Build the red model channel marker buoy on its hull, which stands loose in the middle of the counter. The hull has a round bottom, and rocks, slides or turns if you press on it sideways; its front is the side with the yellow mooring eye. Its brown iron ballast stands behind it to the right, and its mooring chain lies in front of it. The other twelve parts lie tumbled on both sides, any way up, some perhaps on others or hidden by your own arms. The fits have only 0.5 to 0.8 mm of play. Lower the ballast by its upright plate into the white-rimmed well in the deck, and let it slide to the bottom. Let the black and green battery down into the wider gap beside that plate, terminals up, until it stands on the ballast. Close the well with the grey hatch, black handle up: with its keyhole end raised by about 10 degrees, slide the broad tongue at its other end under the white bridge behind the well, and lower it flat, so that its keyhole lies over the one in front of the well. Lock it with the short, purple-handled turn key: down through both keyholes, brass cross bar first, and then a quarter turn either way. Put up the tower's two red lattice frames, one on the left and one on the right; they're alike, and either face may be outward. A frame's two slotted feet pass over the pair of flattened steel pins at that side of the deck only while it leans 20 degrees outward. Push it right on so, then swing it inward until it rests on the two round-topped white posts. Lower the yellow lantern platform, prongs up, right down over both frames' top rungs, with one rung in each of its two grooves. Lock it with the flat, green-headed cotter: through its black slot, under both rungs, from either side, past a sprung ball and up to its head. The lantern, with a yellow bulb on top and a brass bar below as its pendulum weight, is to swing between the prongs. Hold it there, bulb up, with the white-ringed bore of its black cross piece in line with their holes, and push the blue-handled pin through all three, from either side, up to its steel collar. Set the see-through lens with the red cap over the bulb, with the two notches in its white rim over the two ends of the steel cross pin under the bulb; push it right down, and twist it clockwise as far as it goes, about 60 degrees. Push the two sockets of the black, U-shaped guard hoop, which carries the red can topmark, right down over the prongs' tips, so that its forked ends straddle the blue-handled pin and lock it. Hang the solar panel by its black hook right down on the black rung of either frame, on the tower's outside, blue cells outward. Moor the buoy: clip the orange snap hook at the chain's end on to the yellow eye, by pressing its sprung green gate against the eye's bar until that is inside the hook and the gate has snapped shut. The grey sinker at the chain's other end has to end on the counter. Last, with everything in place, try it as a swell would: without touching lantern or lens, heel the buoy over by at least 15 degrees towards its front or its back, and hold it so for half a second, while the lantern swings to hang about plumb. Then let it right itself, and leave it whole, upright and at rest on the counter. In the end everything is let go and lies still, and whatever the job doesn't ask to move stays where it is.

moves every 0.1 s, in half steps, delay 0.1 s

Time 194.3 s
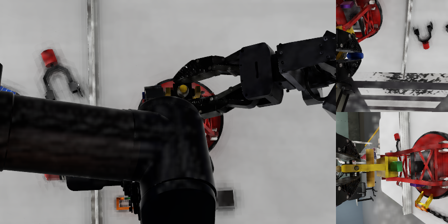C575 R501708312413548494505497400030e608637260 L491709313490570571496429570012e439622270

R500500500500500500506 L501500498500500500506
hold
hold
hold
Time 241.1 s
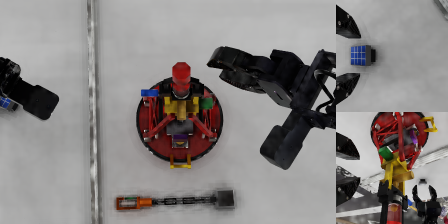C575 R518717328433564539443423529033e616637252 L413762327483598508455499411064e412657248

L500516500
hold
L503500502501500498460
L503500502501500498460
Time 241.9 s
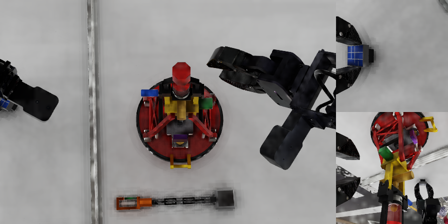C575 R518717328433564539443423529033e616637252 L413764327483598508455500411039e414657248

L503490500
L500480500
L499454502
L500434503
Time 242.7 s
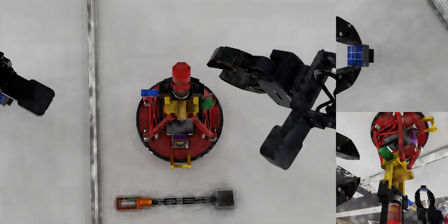C575 R518717328433564539443423529033e616637252 L413755327483598508455500411039e406654245

hold
L534474491497492488490
L571448483494484475490
L598442484493480462490
L610450481493478457490
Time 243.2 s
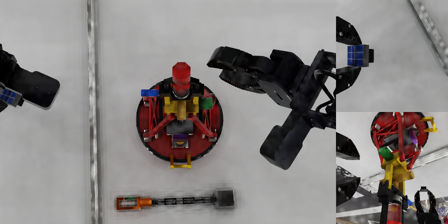C575 R518717328433564539443423529033e616637252 L426747324499600503464502407039e404655243

L611458476491476458490
L614462476492478461490
L614466476492480461490
L617466476492478461490
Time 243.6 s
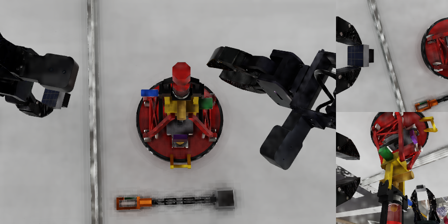C575 R518717328433564539443423529033e616637252 L449739318528596498482504402039e403658240

L621468476491478458490
L624470476491478456490
L620480481494480465490e533546480
L618486484494486475490e544546485
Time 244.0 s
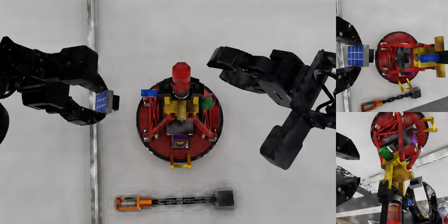C575 R518717328433564539443423529033e616637252 L473733314554584500499500400039e406664236

L576492490496494485490
L522496497
hold
hold
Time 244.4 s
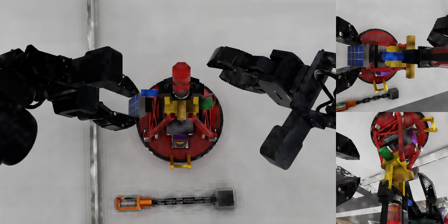C575 R518717328433564539443423529033e616637252 L482732313559581500502499400039e411668235

hold
L506502502
L512502501500500503490
L516504499
L514500501
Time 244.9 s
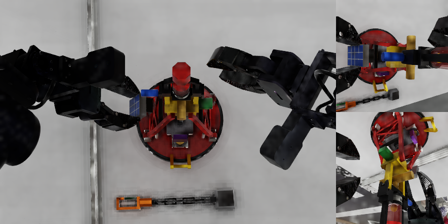C575 R518717328433564539443423529033e616637252 L484733313558581500502499400039e411668235

L513500502
L516502502503502502490
L517502501
L513500500
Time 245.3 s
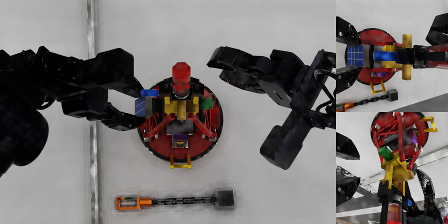C575 R518717328433564539443423529033e616637252 L486733313558582500501500400039e413669236

L512500501
L513504502
L514504501
L513504502
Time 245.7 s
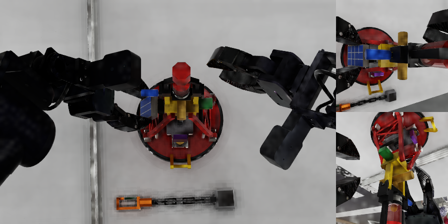C575 R518717328433564539443423529033e616637252 L488734313558582500501500400039e414669236

L513506502
L512504501
L504506501
L499508502
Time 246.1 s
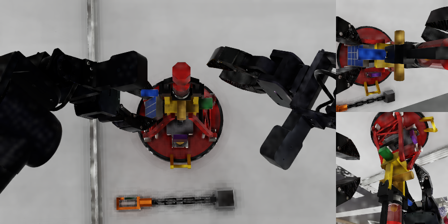C575 R518717328433564539443423529033e616637252 L490735313558582501501500400039e415670237

L497510500
L497512500
L496514499
L494516498
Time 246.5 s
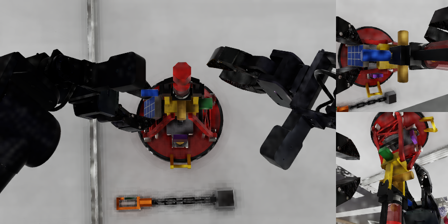C575 R518717328433564539443423529033e616637252 L489737313558582501501500400039e415670236

L496512499
L498508499
hold
hold
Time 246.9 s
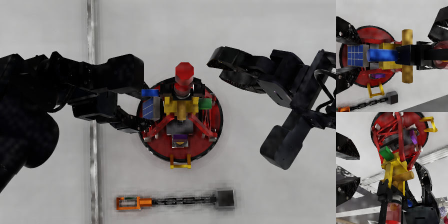C575 R518717328433564539443423529033e616637252 L489738313558582501501500400039e415670236

hold
hold
hold
hold
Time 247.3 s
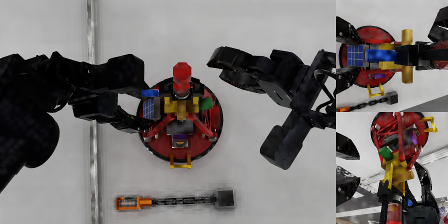C575 R518717328433564539443423529033e616637252 L489738313558582501501500400039e415670236

hold
hold
L498502499499500502514
L498502499499500502508
L498502499499500502506
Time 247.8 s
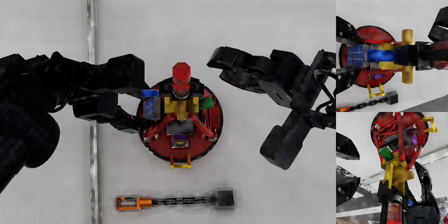C575 R518717328433564539443423529033e616637252 L488739313557582500501500400046e415670236

L503494502
L503494502
L503494502
hold
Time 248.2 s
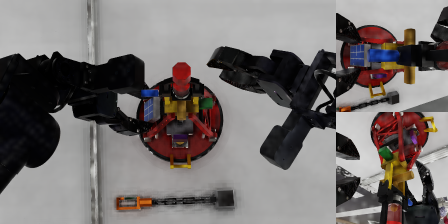C575 R518717328433564539443423529033e617637251 L488739313557582500501499400046e415670236

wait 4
R520508460478516499500 L493492500
R540514417457530497500 L488484499
R529526389450532500500 L476472502
R508534383452532501500 L472464501
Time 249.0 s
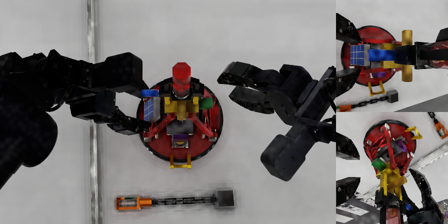C575 R523721315441573533450434556033e621637247 L487735312557582500501499400046e414669236

R486546379452532501500 L479476504
R474550382453532499500 L492492501
R455556388454530501500
R441560395454528501500e463564509 L497502498
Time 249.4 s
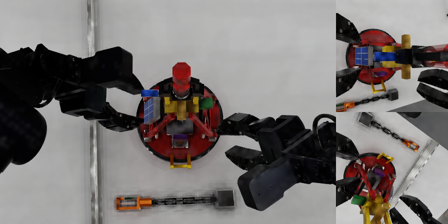C575 R519731292447583520467459585033e619642244 L485732313557582500501500400046e412668236

R430566414454528501500e445580516 L496504499
R421568425454530501500 L496504499
R412570451457532500500 L498504499
R406570469457530500500 L498502499
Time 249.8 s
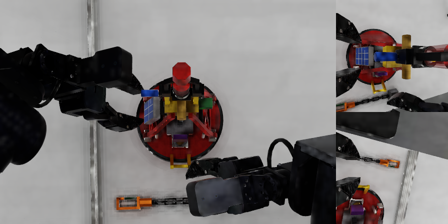C575 R504746276450587502487490599033e608655248 L484732313557582500501500400046e412668236

R444542490477518500500
R485514504496506499500
R504502505
hold
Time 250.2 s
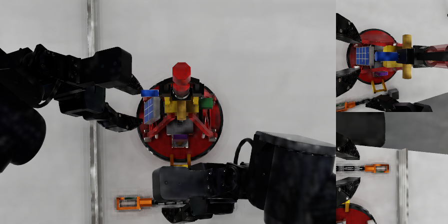C575 R497751275450586497495500600033e598664250 L484732313557582500501500400046e412668236

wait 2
R479520501
R458542499
R459544491
R469548491
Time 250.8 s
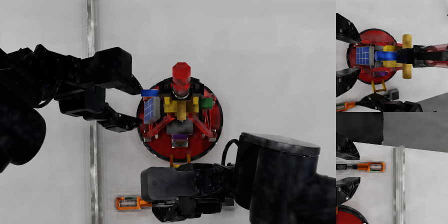C575 R490756275450586497494500600033e592667250 L484732313557582500501500400046e412668236

R468550496
R480536493
R490526497
R490524500
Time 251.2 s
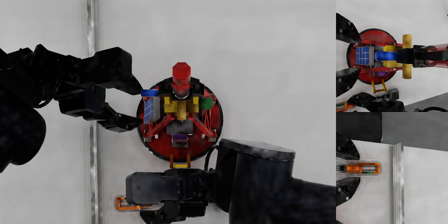C575 R486763275450587498495500600033e586670250 L484732313557582500501500400046e412668236

R491516496
R498508496
R501502498500500500468
R500502497499500502468
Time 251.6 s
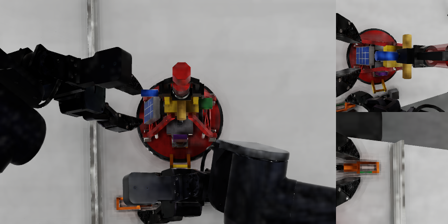C575 R485765275450587497495500600023e585671250 L484732313557582500501500400046e412668236

R500502497499500502478
R502502497500500500485
R504502498500500500485
R503502500500500500485
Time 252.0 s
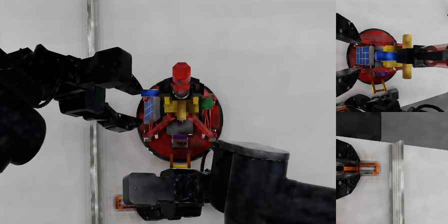C575 R484765274449586497495500600016e585671250 L484732313557582500501500400046e412668236

R506494499
R507484500
R513462502
R516444505
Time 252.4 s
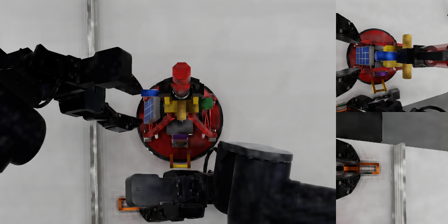C575 R487763274450587497495501600016e587670250 L484732313557582500501500400046e412668236

R510460507
R498482503
R496496499
R497496500
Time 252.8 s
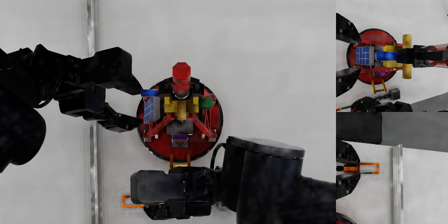C575 R488758274450586497495500600016e590668250 L484732313557582500501500400046e412668236

R497496500
R497496500
hold
hold
hold
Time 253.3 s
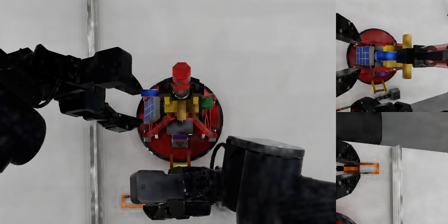C575 R488758274450586497495500600016e590668250 L484732313557582500501500400046e412668236

hold
hold
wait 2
R501494498486518512490
R503486500471534525490
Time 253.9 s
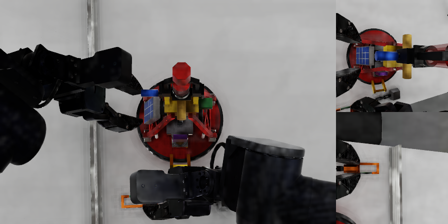C575 R487756274446584496498504600016e592668248 L484732313557582500501500400046e412668236

R516486505467544527490
R520486503468544529490
R521484499467542530490
R527486498465542529490
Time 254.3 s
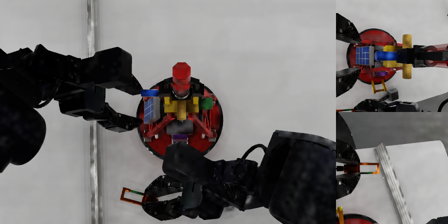C575 R489752274427569496524531592016e600671238 L484732313557582500501500400046e412668236

R528484499467544527490
R530484497467544527490
R531486499467542527490
R533488500467542527490
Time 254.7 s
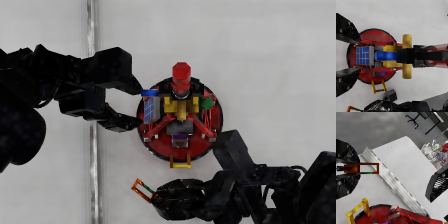C575 R493747274414551506539558571016e606671226 L484732313557582500501500400046e412668236

R531488499465542529490
R531490496465540529490
R530492500467540527490e504508432
R529494502467542527490e499510432
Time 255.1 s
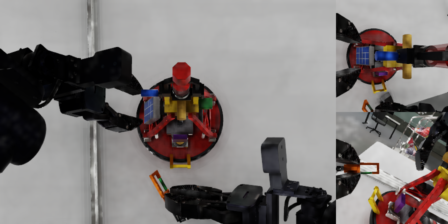C575 R499743275409535521541581542016e609672214 L484732313557582500501500400046e412668236

R522494504467542530490
R518498503465542529490
R513502510465542529490
R508504509465542529490
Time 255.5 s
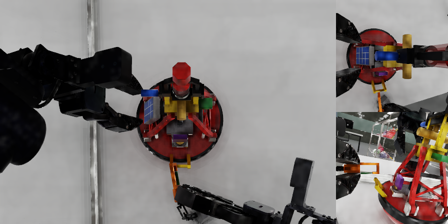C575 R502741277412522542529595509016e608674203 L484732313557582500501500400046e412668236

R505506504479524517490
R501508496494506505490
R503504500
hold
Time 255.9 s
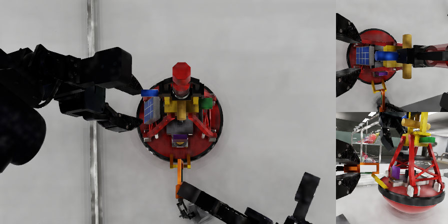C575 R503741278415520550522598498016e605676199 L484732313557582500501500400046e412668236

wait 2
R496502505
R496502509
R496500515
R496502512498500499490
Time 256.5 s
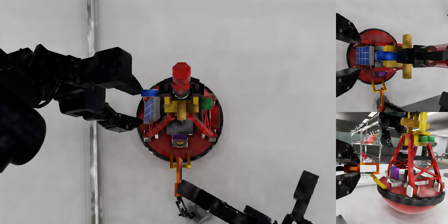C575 R503741279415520550521598498016e604676200 L484732313557582500501500400046e412668236

R497506510
R500510510
R501508506
R502508501
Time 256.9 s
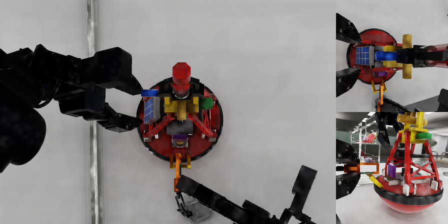C575 R503743281416520550522598497016e603677201 L484732313557582500501500400046e412668236

R501512498
R501516498
R500514497
R501512496
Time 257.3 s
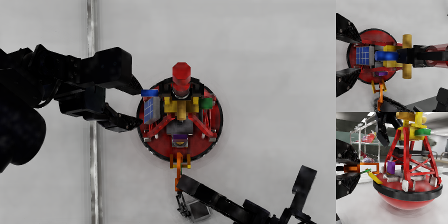C575 R503745281416520550521598497016e603678201 L484732313557582500501500400046e412668236

R502510491
R501506488
R500504487
R501504486
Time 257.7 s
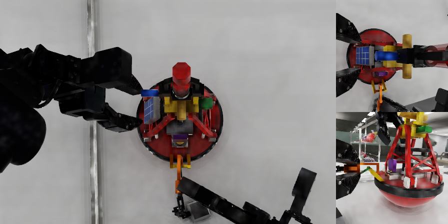C575 R503746280416520550521598497016e602678201 L484732313557582500501500400046e412668236

R501504486
R502502491
R501502496
hold
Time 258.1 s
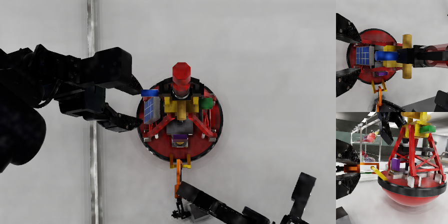C575 R503746278415520550521598497016e602678200 L484732313557582500501500400046e412668236

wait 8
R500500500500500500514
R500500500500500500510
R500500500500500500508
hold
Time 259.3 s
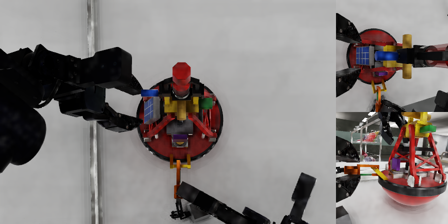C575 R503746278415520549522598497024e603678200 L484732313557582500501500400046e412668236

hold
hold
hold
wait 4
R517496491496500492500 L450500497
